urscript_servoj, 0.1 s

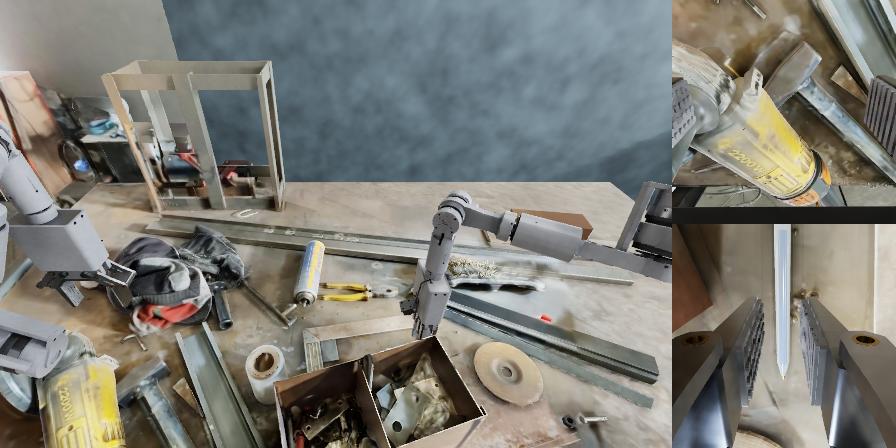R joints -36 73 38 -78 64 90 -32, 469 -191 57, -7 0 -100, 100 1 -7, 19. L joints 38 81 -92 -110 -53 150 -55, 424 429 241, -1 1 -100, 1 -100 -1, 81. Torso joints 283. Base. Camera 57 0 725, 78 0 -63, 0 -100 0
servoj([-0.6233, 1.2683, 0.6644, -1.3626, 1.1157, 1.5711, -0.5562]) # right
rq_move(195) # right
servoj([0.6608, 1.4059, -1.5991, -1.9185, -0.9227, 2.6267, -0.9589]) # left
rq_move(0) # left
set_torso([0.283])
set_base([0.000, 0.000, 0.0000])

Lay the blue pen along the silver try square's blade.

servoj([-0.6246, 1.2692, 0.6638, -1.3620, 1.1127, 1.5674, -0.5562]) # right
rq_move(190) # right
